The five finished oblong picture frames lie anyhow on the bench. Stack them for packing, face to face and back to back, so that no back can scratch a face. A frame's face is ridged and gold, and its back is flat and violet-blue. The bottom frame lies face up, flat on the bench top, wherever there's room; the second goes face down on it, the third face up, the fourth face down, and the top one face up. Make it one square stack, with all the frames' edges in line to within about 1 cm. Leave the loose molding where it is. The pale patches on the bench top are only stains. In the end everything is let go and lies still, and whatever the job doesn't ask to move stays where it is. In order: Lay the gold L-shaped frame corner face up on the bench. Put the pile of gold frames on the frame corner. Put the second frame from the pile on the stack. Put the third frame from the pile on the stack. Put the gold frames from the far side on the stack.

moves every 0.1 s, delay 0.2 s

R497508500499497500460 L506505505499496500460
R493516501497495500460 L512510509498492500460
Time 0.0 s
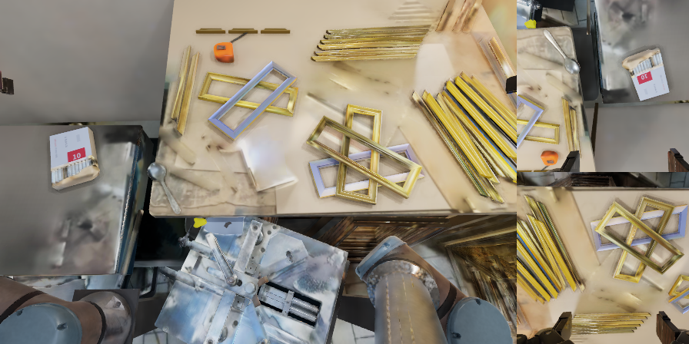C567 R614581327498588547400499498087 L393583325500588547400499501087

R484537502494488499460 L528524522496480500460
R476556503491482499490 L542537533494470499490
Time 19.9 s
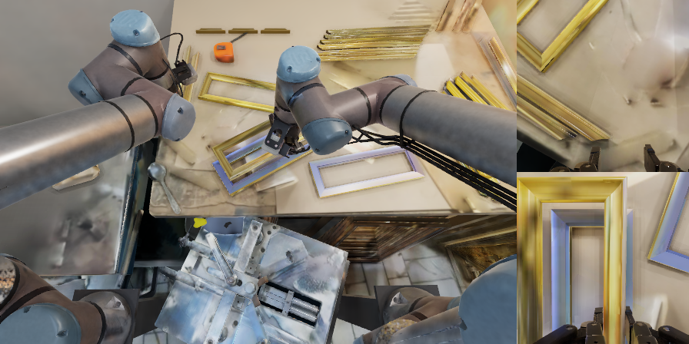C567 R520666341500600500550500414024 L445661359499600499551500414046

R499527486
R499523491
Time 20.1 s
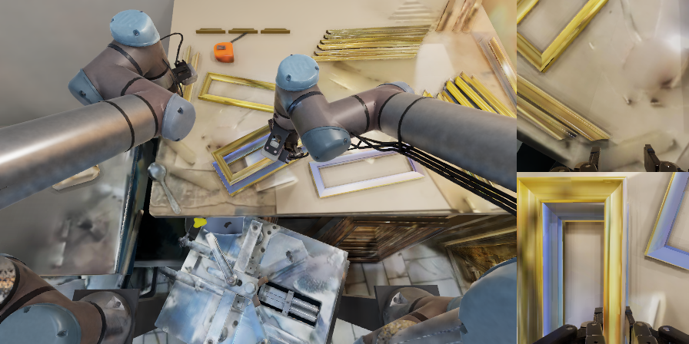C567 R520668339500600500550500414024 L445661359499600499551500414046

R500516495
R500511497
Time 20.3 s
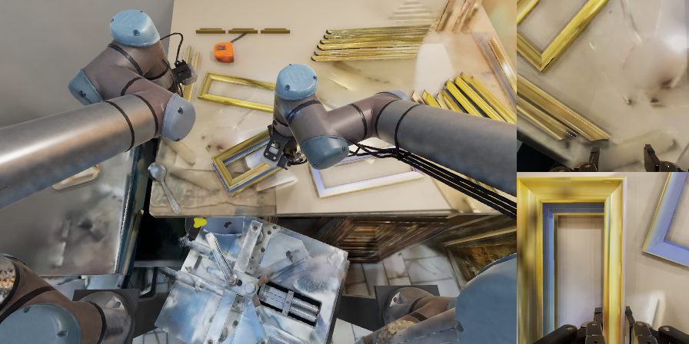C567 R520672337500600500550500414024 L445661359499600499551500414046

R500507498500499500524
R500504499500499500524
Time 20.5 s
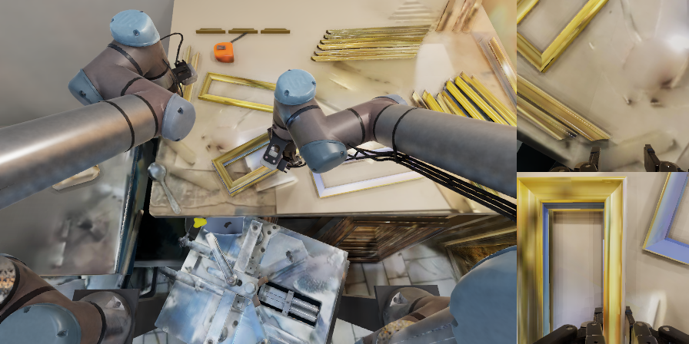C567 R519674336500600500550500414024 L445661359499600499551500414046

R500503499500499500524
R500502499500500500524
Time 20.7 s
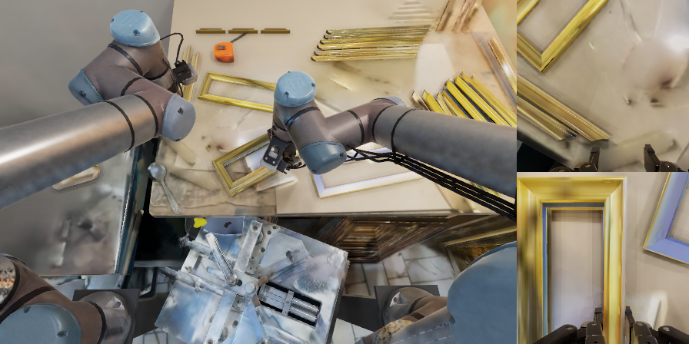C567 R519675336500600500551500414024 L445661359499600499551500414046

R501501499500500500519
hold
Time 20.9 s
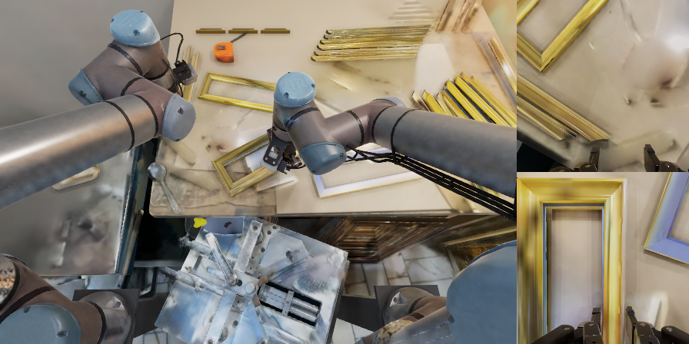C567 R519675336500600500551500414043 L445661359499600499551500414046

hold
hold
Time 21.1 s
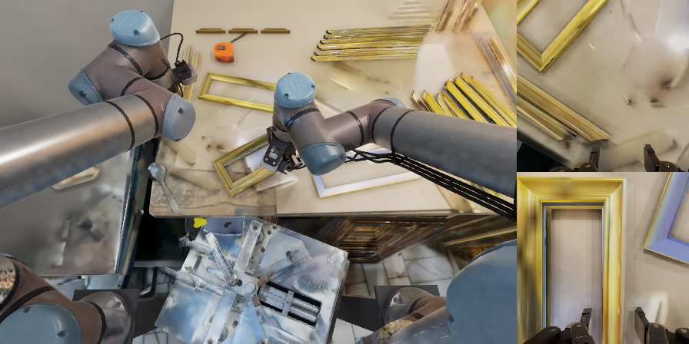C567 R519675336500600500551500414048 L445661359499600499551500414046

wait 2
R500490501 L507499505500503500500
R500480501 L513498509500506500500
R520469503500503500500 L531497521500513500500
R540459506500506500500 L547496532500520500500
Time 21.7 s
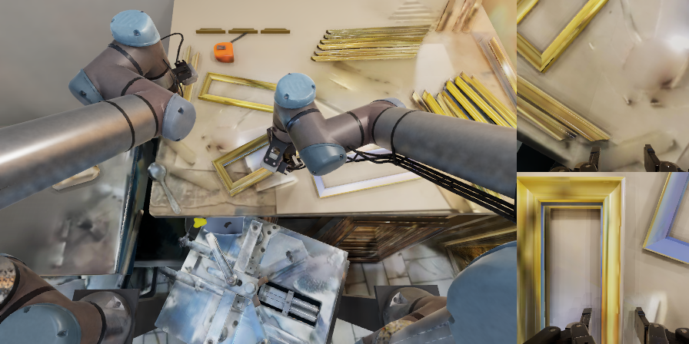C567 R520675335500600500551500414048 L446661359499600499550500414046

R567469509500510500500 L562499542500527500500
R588482511500513500500 L572501548500531500500
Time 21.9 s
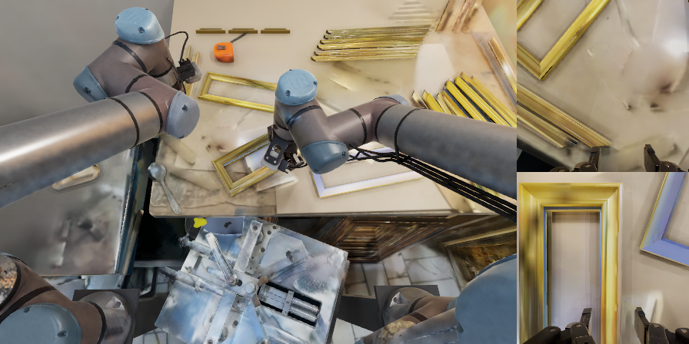C567 R521672336500600500550500414048 L449661361499600499547500412046

R603496512500515500500 L578507551500534500500
R611506513500516500500 L580511553500535500500
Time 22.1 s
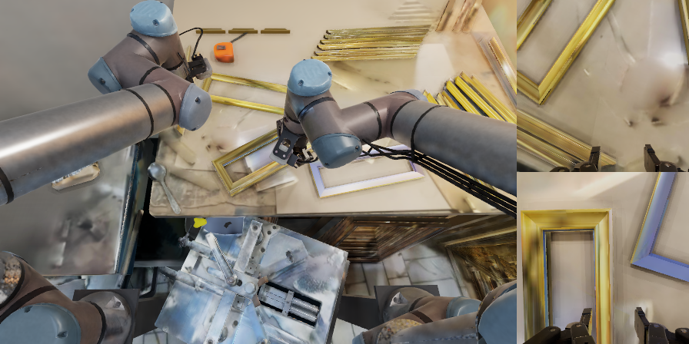C567 R528667337500600500547500412048 L455661366499600500537500407046

R615511513500517500500 L581518553500535500500
R616513513500517500500 L580523553500535500500
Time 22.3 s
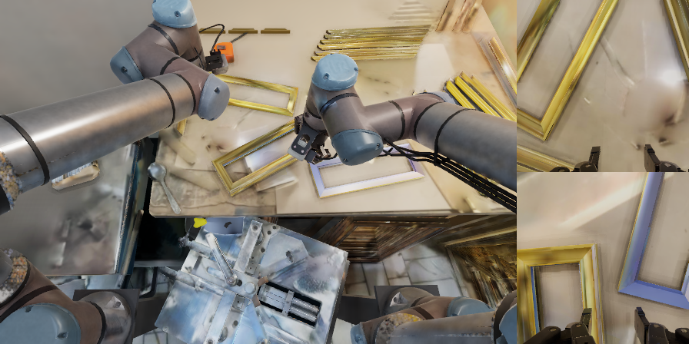C567 R540666338500600500542500409048 L465661372499600500524500403046

R608513512500516500500 L574525548500532500500
R599512511500514500500 L567527544500530500500
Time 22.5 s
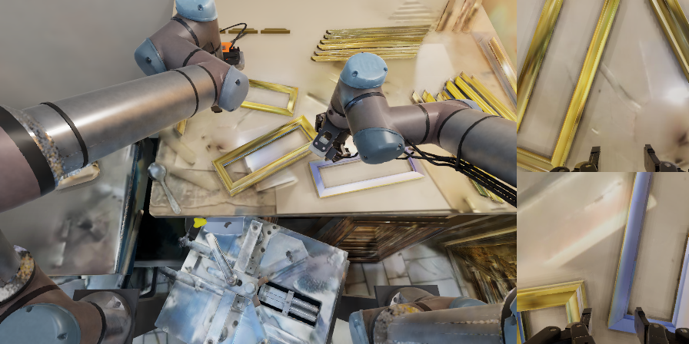C567 R553667340500600500535500406048 L474663378499600500510500400046

R578510508500511500500 L552523534500523500500
R560508506500508500500 L540519526500518500500
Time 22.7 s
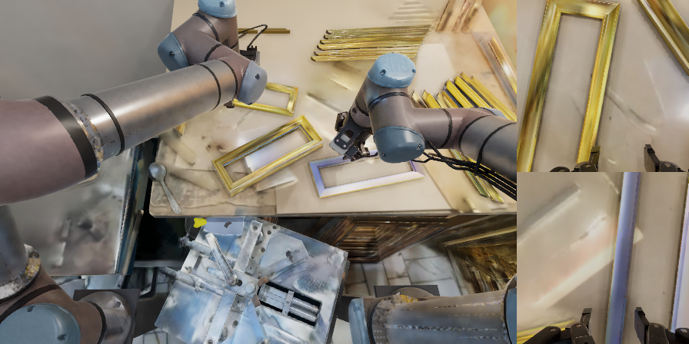C567 R567669342500600500529500404048 L484666385499600500496500400046

R539505504500505500500 L525513516500511500500
R523503502500503500500 L515508510500507500500
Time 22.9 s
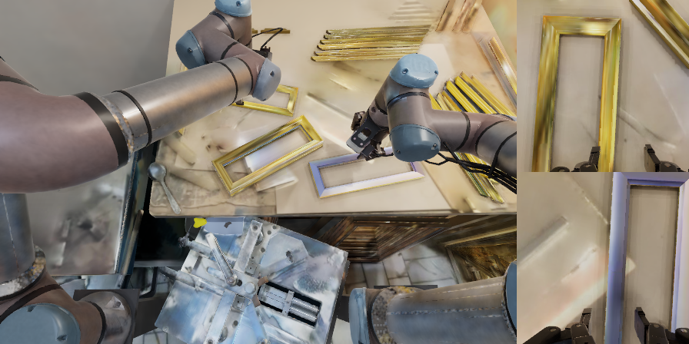C567 R577670343500600500524500403048 L491669389499600500485500401046

R512502501 L508504505500503500500
R506502500 L504502502
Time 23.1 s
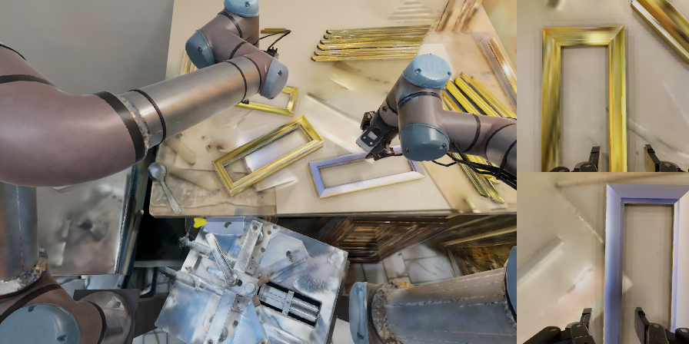C567 R583671344500600500521500402048 L494671391499600500480500402046

R503502500
hold
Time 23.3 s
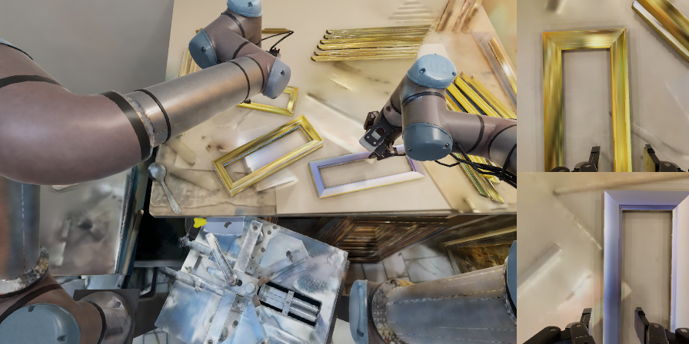C567 R585671344500600500520500402048 L495671392499600500478500402046

hold
hold
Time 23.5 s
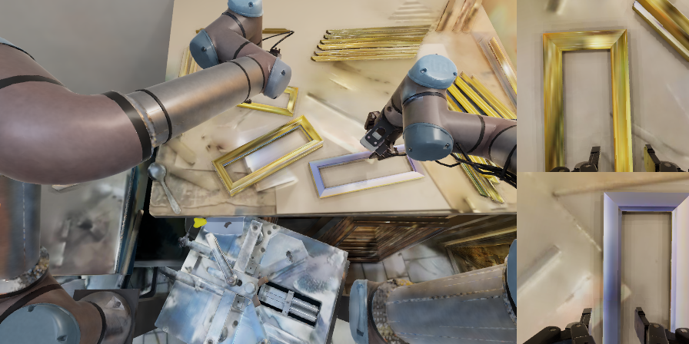C567 R585671344500600500520500402048 L496671392499600500478500403046

hold
hold
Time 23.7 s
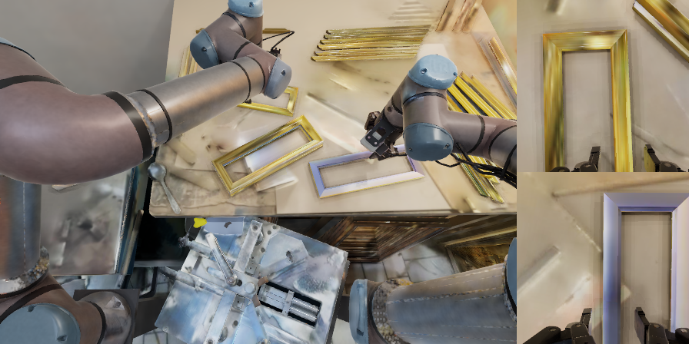C567 R585671344500600500520500402048 L496672392499600500478500403046

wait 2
R499508500 L500509499
R499517500 L500518497
R499523500 L500524497
R499526500 L500528497
R499523500 L500525498
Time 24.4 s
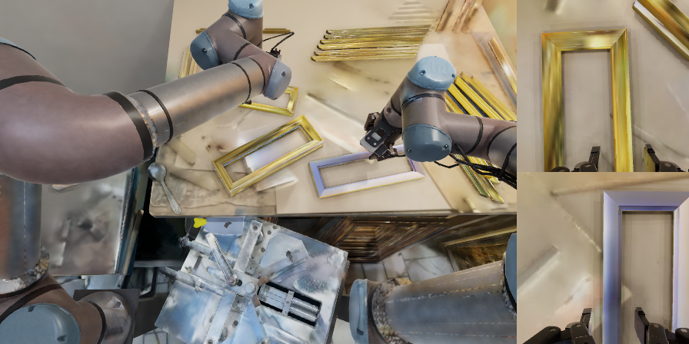C567 R585673344500600500520500402048 L496673392499600500478500403046

R500519500 L500521498
R500513500 L500515499
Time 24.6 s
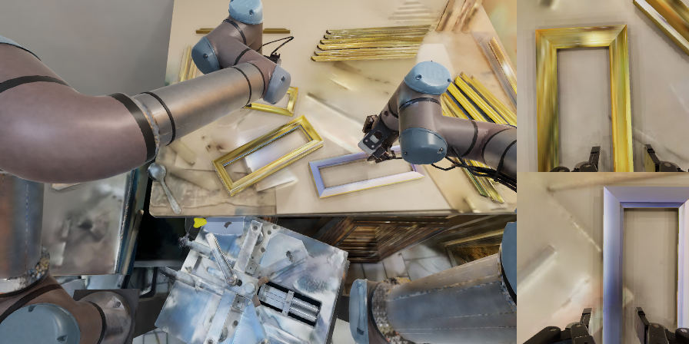C567 R585676344500600500520500402048 L496676392499600500478500403046

R500509499 L500510499
R500505499500500500460 L499506499500499500460
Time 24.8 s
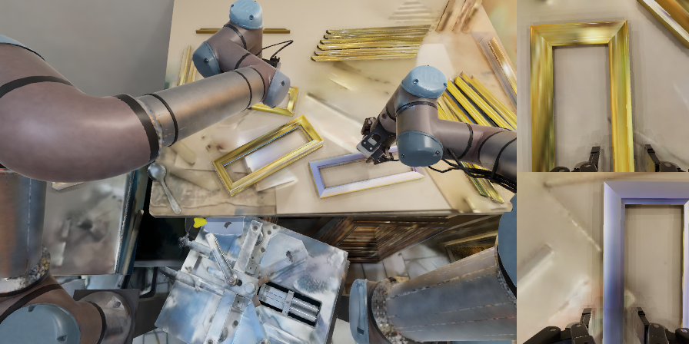C567 R585678344500600500520500402048 L496679392499600500478500403046

R500502500500500500460 L499504499500499500460
R500501500500500500460 L499502500500500500460
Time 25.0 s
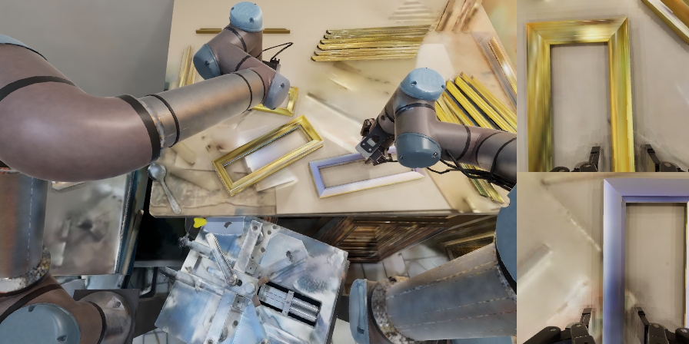C567 R585680344500600500520500402048 L496680392499600500478500403046

hold
R500500500500500500465 L500501500500500500460
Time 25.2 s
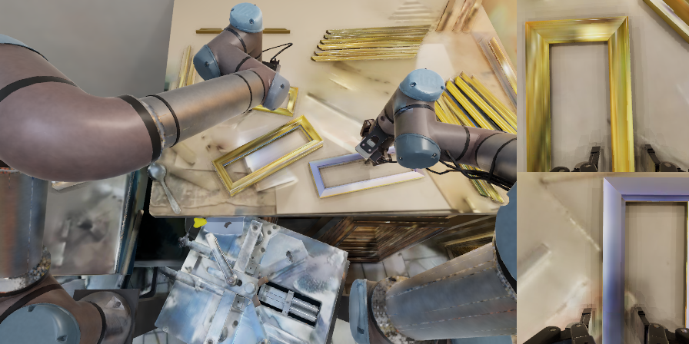C567 R585680344500600500520500402042 L496680391499600500478500402043

R500500500500500500477 L500500500500500500475
R500500500500500500477 L500500500500500500476
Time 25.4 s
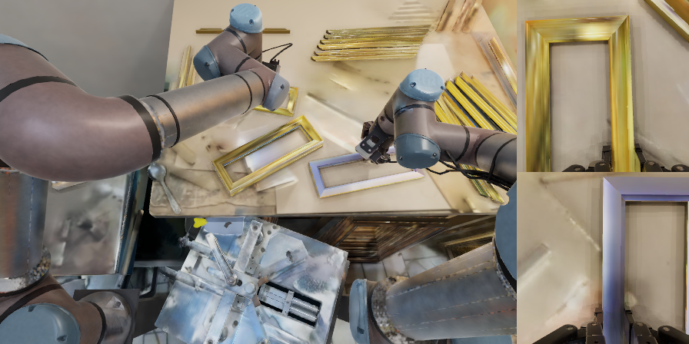C567 R585680344500600500520500402024 L496681391499600500478500402024

R500500500500500500477 L500500500500500500476
R500491500 L500491500
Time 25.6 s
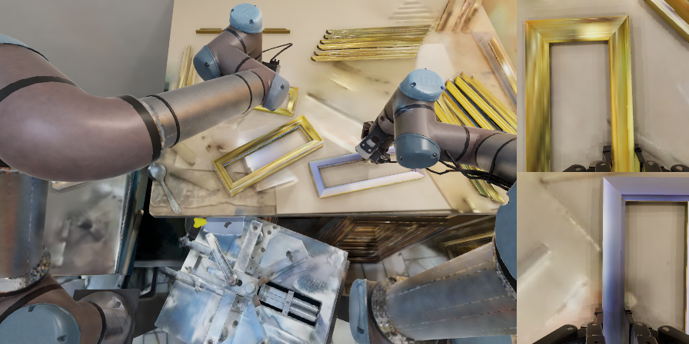C567 R585680344500600500520500402024 L496681391500600500478500402023

R500482500 L500481500
R483466502500498500490 L487464488500492500490
R467452505500496500490 L474447478500485500490
R441455508500492500490 L454447460500473499490
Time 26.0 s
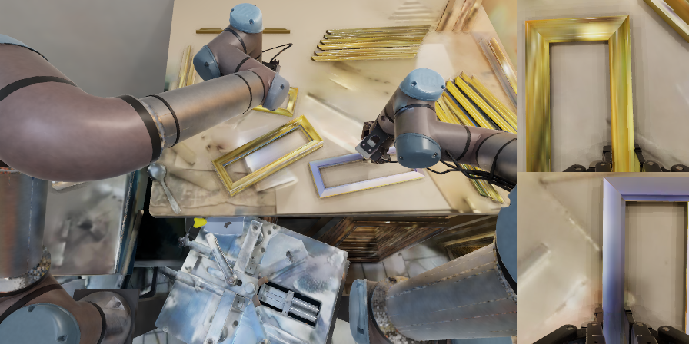C567 R585679343500600500520500402024 L496680391499600500478500402023

R421462511500490500490 L437454446500464500490
R406473512500488500490 L425463435500457500490
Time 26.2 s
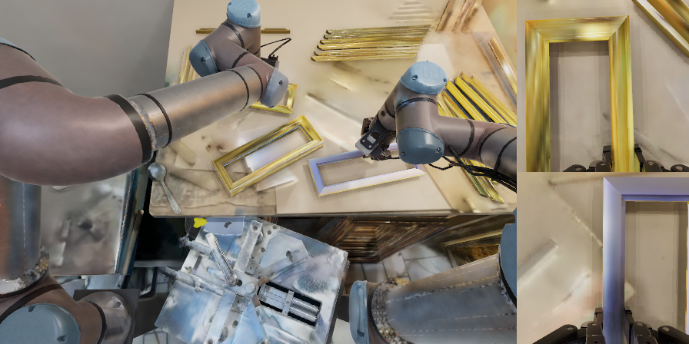C567 R582674344500600500521500402024 L494674389499600500483500401023

R397481513501487500490 L419470429500453500490
R392487513500486500490 L422476432501454500490
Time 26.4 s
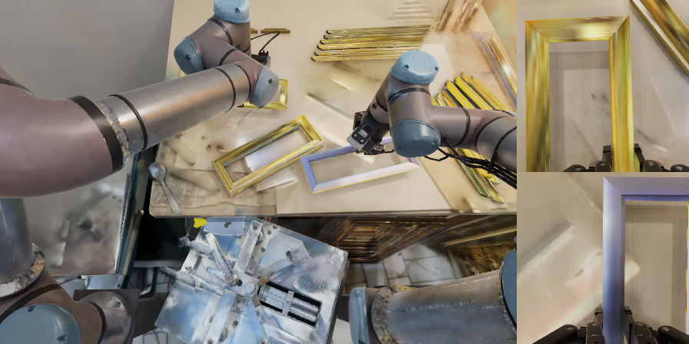C567 R573669345500600500525500403024 L486669383499600500497499400023

R390489514500486500490 L427480436501457500490
R389490514500485500490 L442485449501466500490
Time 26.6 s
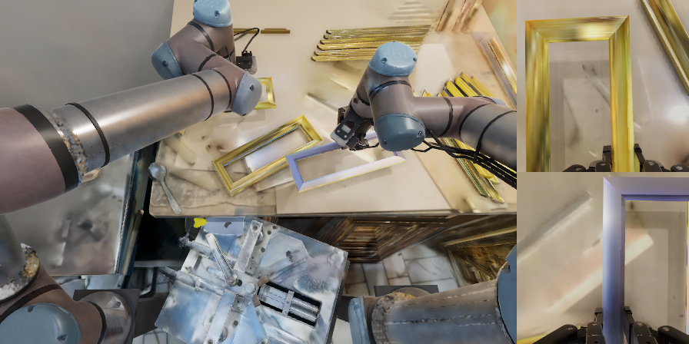C567 R561666347500600500530500405024 L477665375499600499516499401023

R389491513500485500490 L455488461501474500490
R397492512500487500490 L471492475500483499490
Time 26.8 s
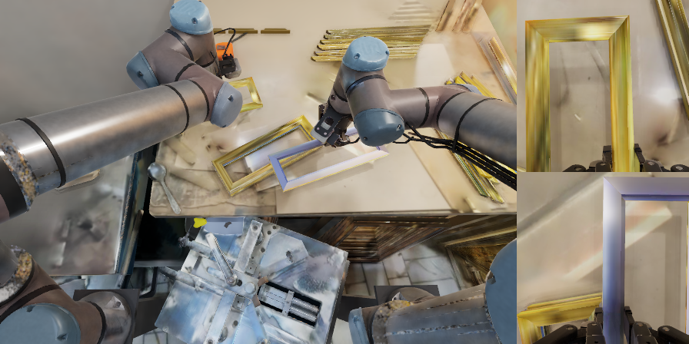C567 R548665349500600500536500407024 L468663367499600499534500406023

R405493511500488500490 L482494486500490499490
R425494508500491500490 L491496493500495499490
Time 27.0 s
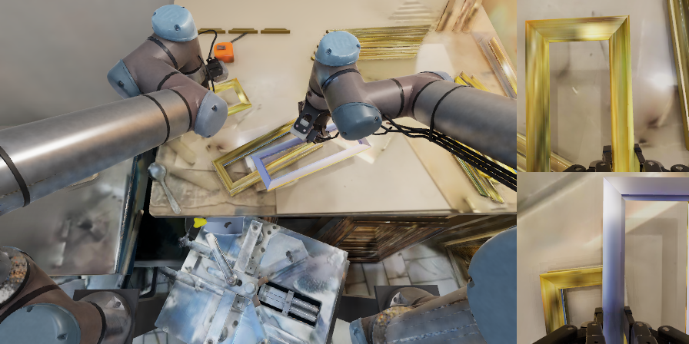C567 R535664351500600500542500409024 L462661362499600500545500411023

R442495506500493500490 L495497497
R462497504500495500490 L498497499
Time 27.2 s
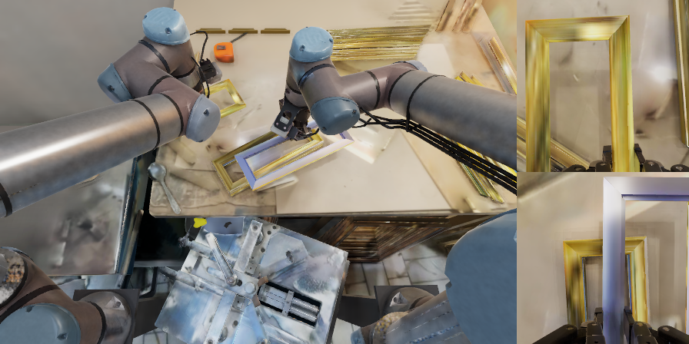C567 R524663352500600500546500411024 L460661360500600500549500413023

R477498502500497500490 L499497500
R488499501 L500497500
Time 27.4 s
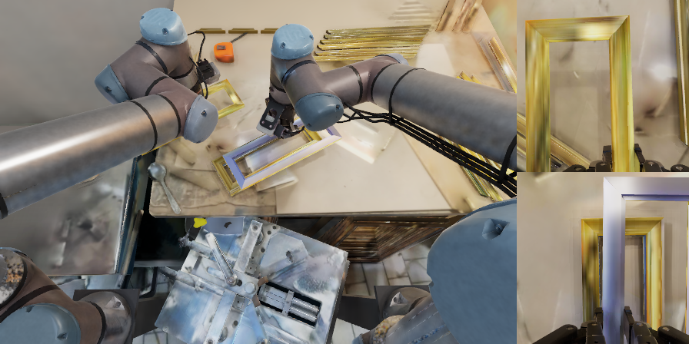C567 R516663353500600500549500413024 L459661359500600499550500414023

R494499500 L500498500
R497499500
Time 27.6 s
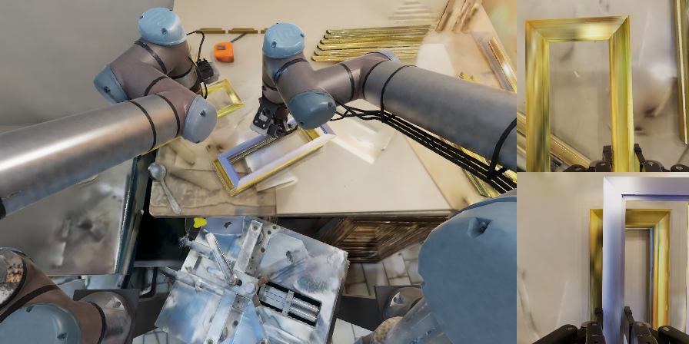C567 R513663353500600500551500414024 L459660359500600500551500414023

R498499500
hold
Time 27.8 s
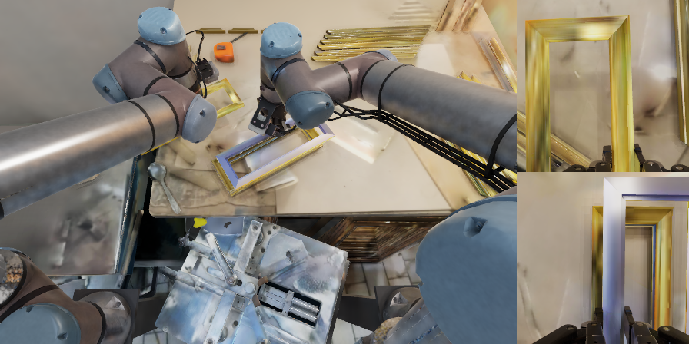C567 R512663353500600500551500414024 L459660359500600500551500414023

hold
hold
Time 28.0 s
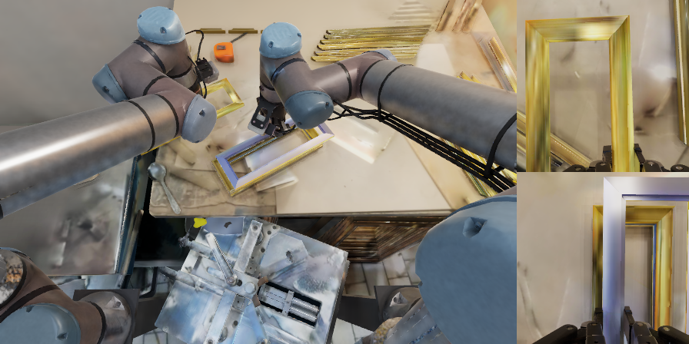C567 R512663353500600500551500414024 L459660359500600500551500414023

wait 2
R494509502
R487517505
R486523505
R486526505
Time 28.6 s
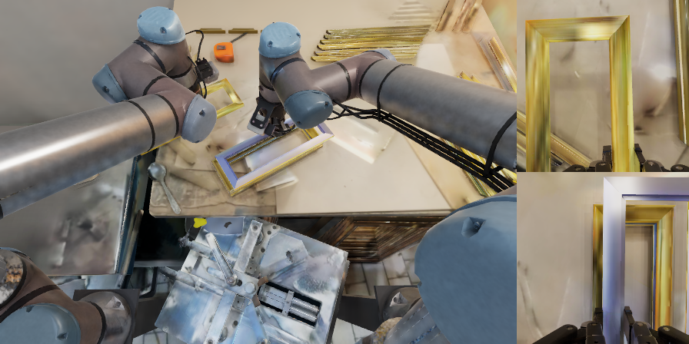C567 R511663353500600500551500414024 L459660359500600500551500414023

R490523503
R494519502
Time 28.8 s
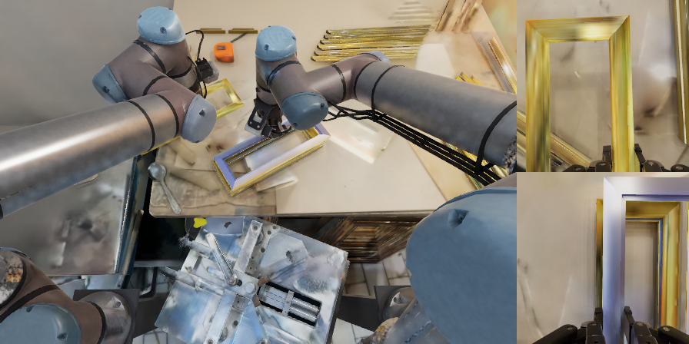C567 R510666354500600500551500414024 L459660359500600500551500414023

R497514501
R498509501
